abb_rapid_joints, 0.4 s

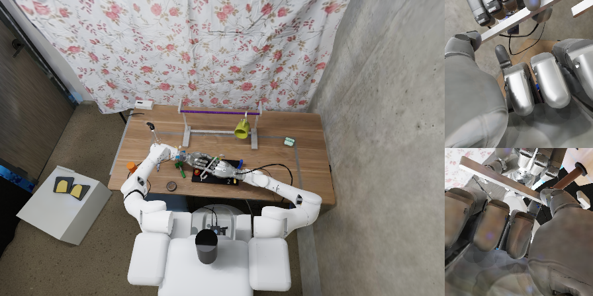R joints -21 -58 -76 -108 -72 5 -46, 384 77 192, 43 73 -52, -15 -51 -85, 2, tips -53 -155 230, -53 -164 231, -29 -143 139, -8 -144 135, 11 -149 126. L joints 20 45 45 -76 -58 53 -59, 442 44 208, -44 -76 48, -11 -49 -87, 21, tips -63 151 219, -61 181 221, -33 154 124, -12 156 120, 8 162 113. Camera -193 -43 1420, 51 2 -86, 5 -100 0
T_ROB_R: MoveAbsJ [-21.5,-58.1,-75.5,-108.4,-71.8,4.6,-45.6], vmax, fine, tool0;
T_ROB_R: g_MoveTo 2.1;
T_ROB_R: Set_thumb [-53.4,-155.3,230.4];
T_ROB_R: Set_index [-52.9,-164.4,231.2];
T_ROB_R: Set_middle [-28.9,-142.6,138.9];
T_ROB_R: Set_ring [-8.2,-143.6,134.6];
T_ROB_R: Set_little [11.4,-148.9,126.0];
T_ROB_L: MoveAbsJ [20.2,44.5,44.6,-76.4,-58.4,52.8,-59.4], vmax, fine, tool0;
T_ROB_L: g_MoveTo 21.4;
T_ROB_L: Set_thumb [-62.6,150.9,219.5];
T_ROB_L: Set_index [-61.5,181.4,220.5];
T_ROB_L: Set_middle [-33.0,153.5,123.6];
T_ROB_L: Set_ring [-11.8,156.0,119.8];
T_ROB_L: Set_little [8.1,161.5,112.5];

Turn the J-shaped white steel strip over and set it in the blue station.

T_ROB_R: MoveAbsJ [-21.5,-58.0,-75.5,-108.4,-71.9,4.6,-45.6], vmax, fine, tool0;
T_ROB_R: g_MoveTo 0.0;
T_ROB_R: Set_thumb [-53.8,-154.7,230.7];
T_ROB_R: Set_index [-52.9,-164.6,231.3];
T_ROB_R: Set_ring [-8.3,-143.8,134.5];
T_ROB_L: MoveAbsJ [23.4,45.5,41.4,-81.9,-61.8,54.6,-54.2], vmax, fine, tool0;
T_ROB_L: g_MoveTo 0.0;
T_ROB_L: Set_thumb [-57.5,159.3,215.8];
T_ROB_L: Set_index [-57.8,172.2,217.2];
